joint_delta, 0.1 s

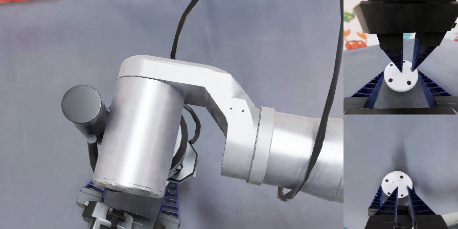R joints -68 -23 62 -74 -64 85 1, 362 -25 54, 0 0 -100, -47 -88 0, 28. L joints 4 15 -36 -89 38 -5 123, 367 -9 40, 80 -55 -24, -56 -83 1, 88. Camera 309 -40 754, 17 -4 -98, -28 -96 -1

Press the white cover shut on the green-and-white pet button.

R500501500502500500499488 L500500500500500500500487
